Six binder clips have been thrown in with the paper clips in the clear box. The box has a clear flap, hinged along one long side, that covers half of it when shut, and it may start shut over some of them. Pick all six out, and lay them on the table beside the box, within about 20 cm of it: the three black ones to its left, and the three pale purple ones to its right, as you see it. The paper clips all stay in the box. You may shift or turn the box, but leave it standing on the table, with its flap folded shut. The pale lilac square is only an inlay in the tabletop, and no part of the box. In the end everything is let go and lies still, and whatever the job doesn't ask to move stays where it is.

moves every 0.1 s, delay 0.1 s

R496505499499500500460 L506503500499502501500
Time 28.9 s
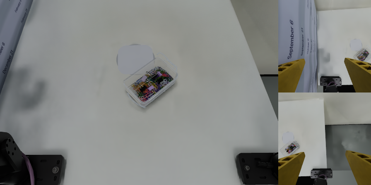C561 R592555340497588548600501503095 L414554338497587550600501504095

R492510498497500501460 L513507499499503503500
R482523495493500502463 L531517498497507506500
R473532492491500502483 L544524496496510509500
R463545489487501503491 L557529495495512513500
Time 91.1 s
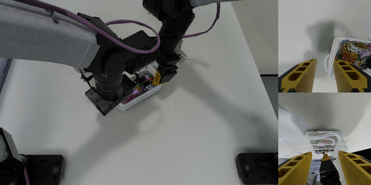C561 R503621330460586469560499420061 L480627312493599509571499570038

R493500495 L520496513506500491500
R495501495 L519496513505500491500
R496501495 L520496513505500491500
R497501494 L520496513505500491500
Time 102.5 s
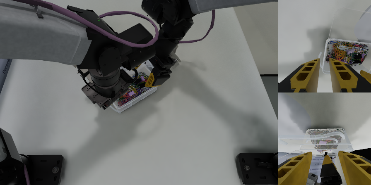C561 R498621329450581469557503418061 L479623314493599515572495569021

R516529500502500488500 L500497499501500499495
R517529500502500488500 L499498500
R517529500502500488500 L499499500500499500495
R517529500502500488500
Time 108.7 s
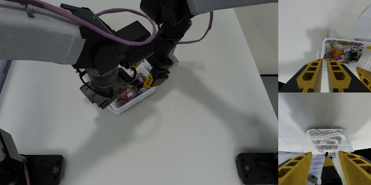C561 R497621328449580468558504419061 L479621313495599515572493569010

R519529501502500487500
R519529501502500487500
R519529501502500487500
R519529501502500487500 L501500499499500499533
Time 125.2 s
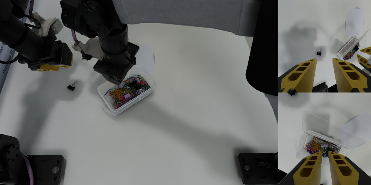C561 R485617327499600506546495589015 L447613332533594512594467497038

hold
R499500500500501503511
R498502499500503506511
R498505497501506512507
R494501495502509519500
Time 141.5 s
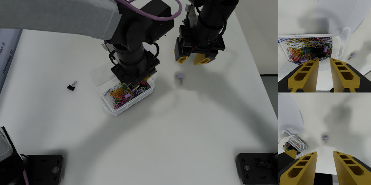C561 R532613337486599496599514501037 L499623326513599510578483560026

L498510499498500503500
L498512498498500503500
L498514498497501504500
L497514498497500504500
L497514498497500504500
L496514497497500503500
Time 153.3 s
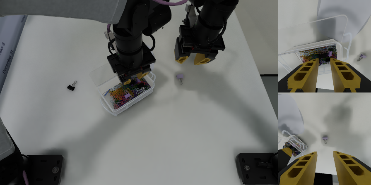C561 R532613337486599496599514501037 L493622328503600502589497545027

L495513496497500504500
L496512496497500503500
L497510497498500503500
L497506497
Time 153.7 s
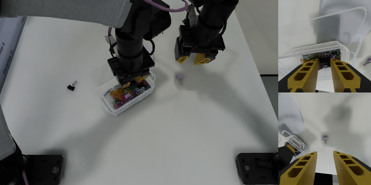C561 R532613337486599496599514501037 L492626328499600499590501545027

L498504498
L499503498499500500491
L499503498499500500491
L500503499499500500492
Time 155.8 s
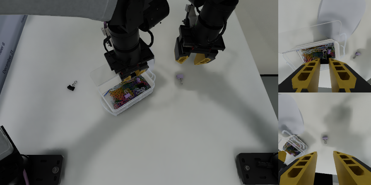C561 R532613337486599496599514501037 L493618329506600506589491544019

hold
L500501498
L500501498
L500501498
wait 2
L494497501499502500500
L488493503499504500500
L470485507499509500500
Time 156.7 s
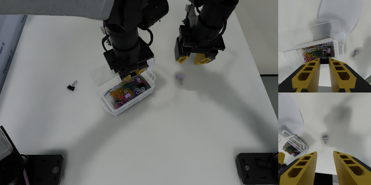C561 R532613337486599496599514501037 L493617329507600506589491544019

L455478511500514499500
R494500497501497500486 L437480514500521499500
R487500494501495500486 L427485515499526498500
R469500486502489500493 L422498515498531499500
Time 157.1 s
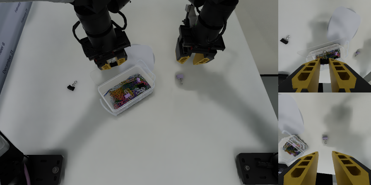C561 R532613337486599496599514502027 L477610333510599506593488536019

R453499479503484500500 L422508515498534498500
R436499474504479499500 L440528510498532498500
R428499472505477499500 L456543508499528498500
R428501472506475499500 L480552505500521498500
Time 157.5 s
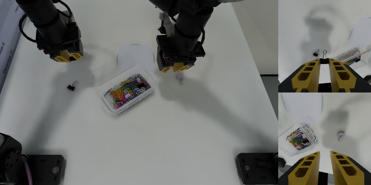C561 R515613329486599496597514522024 L451614338511599501598489517019

R432503471506474499500 L496556507502515498500
R447509477505479496500 L504543510504509497500
R459515483504483493500 L505530513505505497500
R481520491503491491500 L505516515505503497500
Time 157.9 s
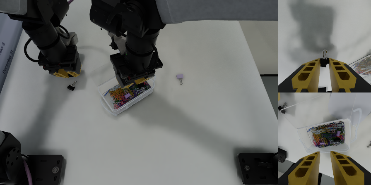C561 R491614319486599497587514547024 L447629336511599497599489503019

R497523497502495489500 L504509512504502498500
R506515500501498491500 L502507507
R506507502501499494500 L501506504
R504501502502499497500 L501506502
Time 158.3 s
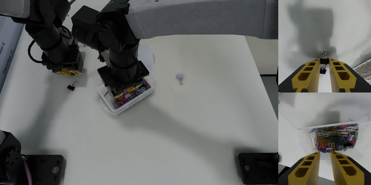C561 R488620317493600497585507552024 L448631339513599501599487501019

R504500501502499498500 L501506501
R504500501502499498500 L501505501
R504500501 L500503501
R503500500
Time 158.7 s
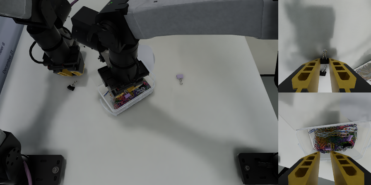C561 R488621318494600498585506552024 L448632339513599501599487501019

R503500499
R502500499
R501500498
hold
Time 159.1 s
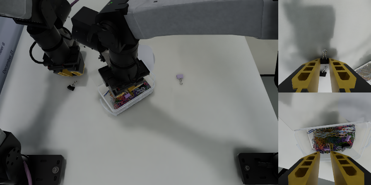C561 R489621318495600499585505552024 L448632339513599500599487500019

hold
hold
hold
hold
R504503499499500498500 L500500500500500500520
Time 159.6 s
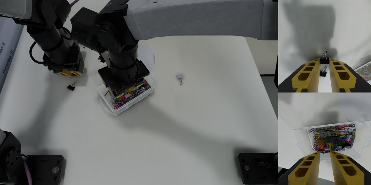C561 R488621318495600499585505552024 L448632339513599500599487500019

R507507498498500496500 L500499500500500500520
R508510498498500495500 L499500500500500501513
R507513498497500495500 L497500499
R506517498497500495500 L496495499
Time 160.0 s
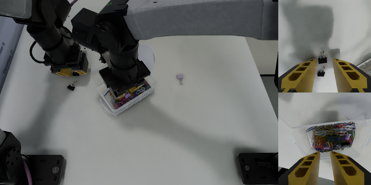C561 R489621317497600498585504553024 L449632339516599500599484500038

R506520498497500494500 L495490499
R505521498497500494500 L494475499
R506521498497500494500 L494460500
R504516499498500496500 L494446503
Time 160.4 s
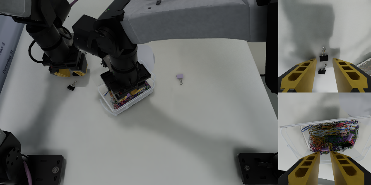C561 R491624317501600496585501553024 L448630338514599498599486501038

R503511500498500497500 L494441502
R503508500499501498490 L494453498
R503508500499501498490 L494466493
R502508500499501498491 L496481491
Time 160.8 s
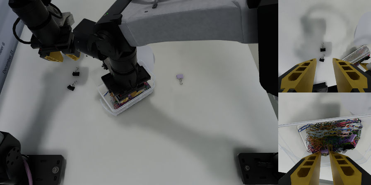C561 R491626316502600495585500553017 L447615341515599502599485501038

R502508500 L497487493
R502508500 L498489498
R502507500 L499489501
R502507500499501498506 L499489503503500500500
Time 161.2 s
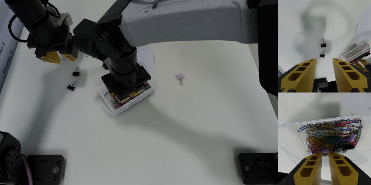C561 R491626316502600495585500553014 L447614338514599497599486501038

R502506500 L499489503503500500500
R501500501500500500500 L499490503503500500500
R499494502501500501500 L499493502
R498483502502501504500 L500497501
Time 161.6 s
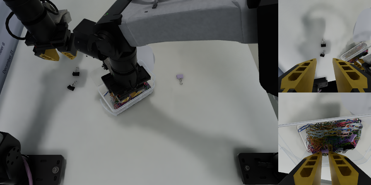C561 R491626316502600495585500553014 L446612339514599500599486501038

R497472503504501507500
R497468503504501508500
R496464503505500509500
R495467503504500508500
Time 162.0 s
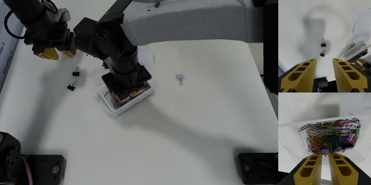C561 R491624316501600496585501553014 L446611339514599500599486501038

R496474503503500506500
R497480503502501505500
R497481502502501505500
R496481502502501505500
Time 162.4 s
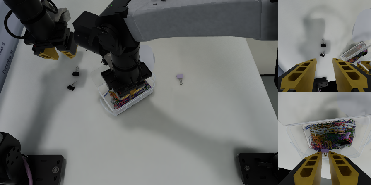C561 R491622317499600497585502553014 L446611339514599500599486501038

R496481502503500505500
R496482502502500505500
R497486502502500504500
R498493501
hold
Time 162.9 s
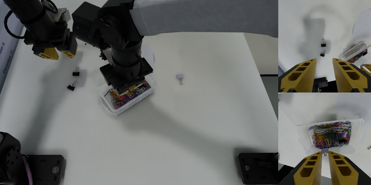C561 R490617317495600500585505553014 L446611339514599500599486501038

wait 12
R505498501499502501500
R510494502499504501500
R526486504497511503500
R541477507496517506500
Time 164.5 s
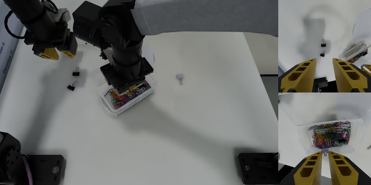C561 R491617317495600499585505552014 L446611339514599500599486501038

R559473511495524510500 L507500498500499501512
R567476513495528512500 L513499496500497501512
R571491512494530513500 L532499491500492503506
R570503512494531514500 L549498486499487504500
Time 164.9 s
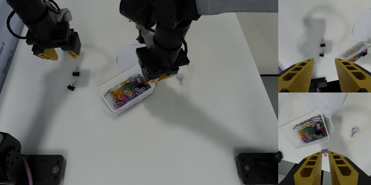C561 R512610321488599498595512529014 L449611339513599500599487502050

R553525508495524512500 L566497481499481505500
R536540507497516510500 L573496480499476505500
R512546505499507508500 L573502481499472506500
R498546504500502507500 L570508481498469507500
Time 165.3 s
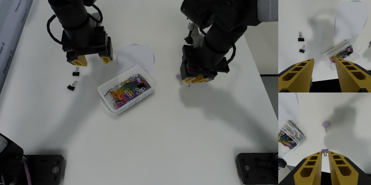C561 R532618323481598496598519502014 L472610333510600501599490510050

R491535506502500506500 L561514482498469508500
R492527506502500505500 L554517484498471508500
R494515505502500504500 L536514488499476507500
R496508503501500503500 L521511491499481506500
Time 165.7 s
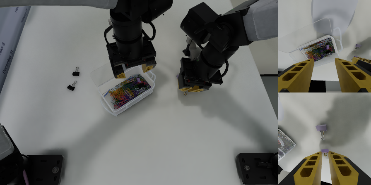C561 R532629324477597497597523501014 L496615327505600500595495531050

R499506499 L504505495500486505500
R501506496 L496502498500491505500
R501507495 L493501498500494505500
R502507495497500500500 L493501498499497504500
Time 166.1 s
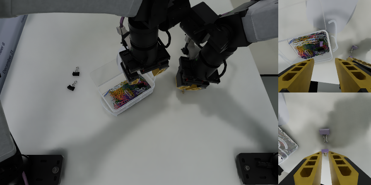C561 R531629325475597499597525502014 L502616326503600500591497542050

R502505496 L493502498499498504500
R501504497 L492503498499498504500
R501502499 L494502498499499503500
L495501499
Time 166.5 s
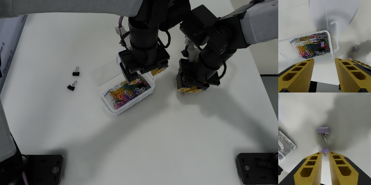C561 R531630324475597497597525501014 L501616326501600500590499544050

L497501499
hold
hold
hold
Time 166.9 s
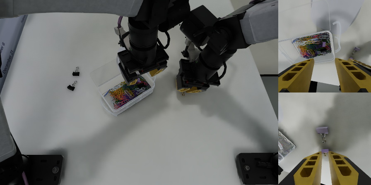C561 R531630324475597497597525501014 L500617326500600500590500544050

R500499500500500500524
R500499500500500500524
R500499500500500500514
hold
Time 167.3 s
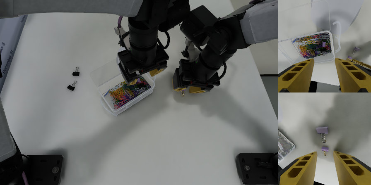C561 R531630324475597497597525501037 L500617326500600500590500544050

R502494500500499500500
R504488500500498499500
R512475499501495497500
R519461500501493496500
R535452499503491495500 L505501502
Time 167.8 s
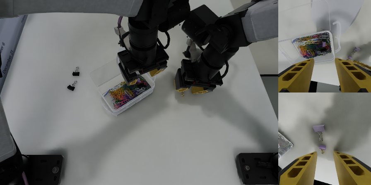C561 R533629324477597494597523502037 L500617326500600500590500544050

R551450495503489494500 L511502505501500500500
R557460488502488492500 L523503511502500498500
R555467484500487491500 L533501517503500496500
R540476486500487492500 L530505514503500496500
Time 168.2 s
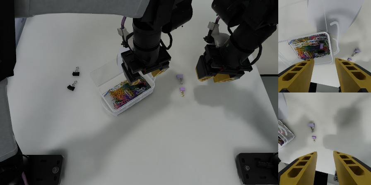C561 R547616324479598496597521508037 L503619328499600499590501544050

R529481490500489493500 L523510509502499497500
R516486494501492495500 L512513504
R509489498502495497500 L510513504
R505490500503497498500 L509506504502499497500
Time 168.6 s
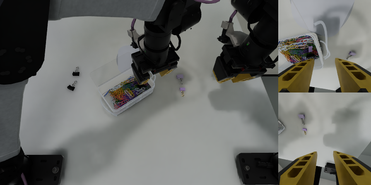C561 R555612321485599492597516516037 L508623330500600500590500544050

R504491502503498499500 L507503503502500498500
R503491502503498499500 L505502501
R503491502503499499500 L503502500
R502492502503499499500 L503501500
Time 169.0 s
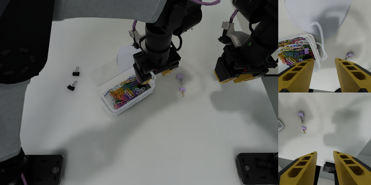C561 R556612321485599492597516518037 L509624331502600501589498545050

R501494502 L503501500
R500498501 L502501500
hold
hold
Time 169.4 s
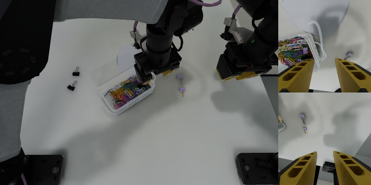C561 R556610321486599495597515519037 L510624331502600501590498544050

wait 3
L503501498499500498500
L506501497498500497500
L505504496497500497500
L503506496497500498500
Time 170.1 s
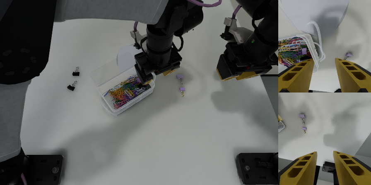C561 R556610321486599495597514519037 L510624331503600502589497545050

L502508495496500500500
L501509495496500501500
L501506496497500500500
L502501497
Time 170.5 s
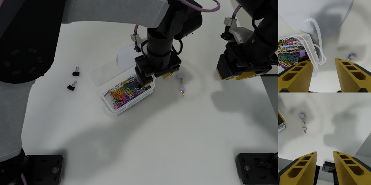C561 R556610321486599495597514519037 L510628331501600500589499545050

L503498497
L503497497
L503497497
L503497497
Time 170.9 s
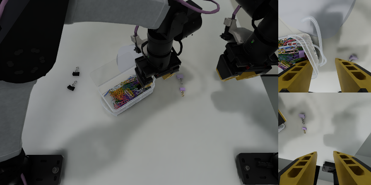C561 R556610321486599494597514519037 L510628330501600499589499545050

L502498498
L501498499
L501498500
L500498500
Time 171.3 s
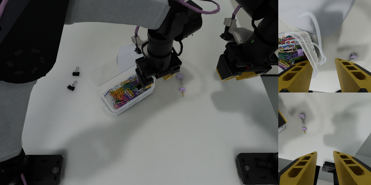C561 R556610321486599494597514519037 L510628330502600498589499545050

L500498501
L500498501
L500498501
L500498501
L500498501
L500498501
L500498501
L500498501
hold
L500498501
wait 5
L500497501
L501495501
L501495501500500499510
L501495501501500499510
L502496501501500499514
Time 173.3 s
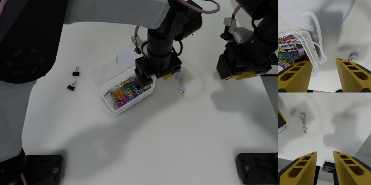C561 R556610322486599495597514519037 L510627329502600498589499545057

L502498501501500499509
L501499501500500499505
hold
hold
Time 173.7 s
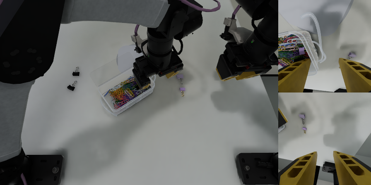C561 R556610322486599495597514519037 L510627330503600498589498545068

hold
L501500500500500500510
L501500500500500500510
L501500500500500500505
hold
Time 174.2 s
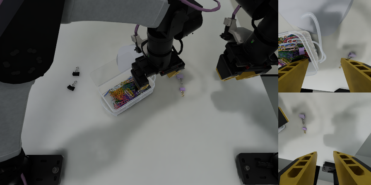C561 R556610322486599495597514519037 L510627330503600498589498545077

hold
hold
L501500501500500500508
L501500500500500500508
L500501500500500500505
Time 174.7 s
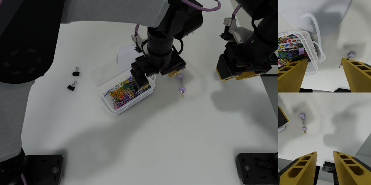C561 R556610322486599495597514519037 L511626330503600499589498545083

hold
L499502499
L499502499
hold
hold
L499502499
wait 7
L499501500500500500509
L499500500500500500509
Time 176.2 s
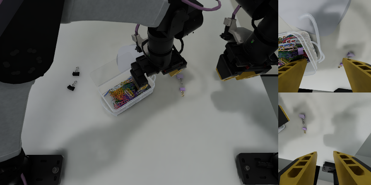C561 R556610322486599495597514519037 L511626330504600499589497545087

L499500499500500500505
hold
L500492500500498499487
L500485500500496498487
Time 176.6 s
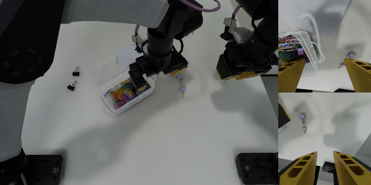C561 R556610322486599495597514519037 L511627330504600499589497545091

L491469495501490495460
L483454490503484491460
L470462484503481491462
L463477485503480492482
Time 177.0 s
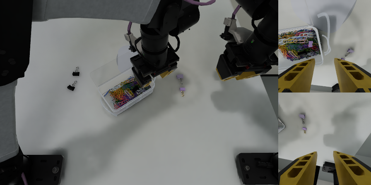C561 R556610322486599495597514519037 L507619326507600500585494552041

L471502492501485498493
L484516500500490503500
L499513506501495502500
L502509507501497502500
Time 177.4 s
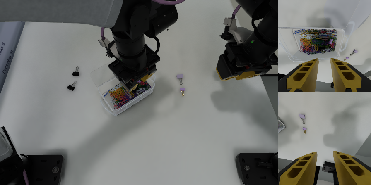C561 R556610322486599495597514519037 L497617322509600502577492563029

L500507506
L500507505
L500506505
L500505505
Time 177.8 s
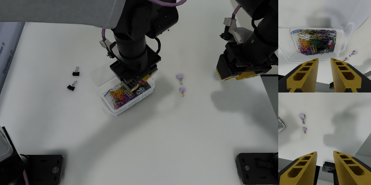C561 R556610322486599495597514519037 L498618322509600502576492564029

L500504505
L501501505
L502498504
L502497504
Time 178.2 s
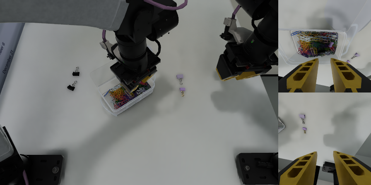C561 R556610322486599495597514519037 L497619323507600502576493564029

L502498503
hold
hold
hold
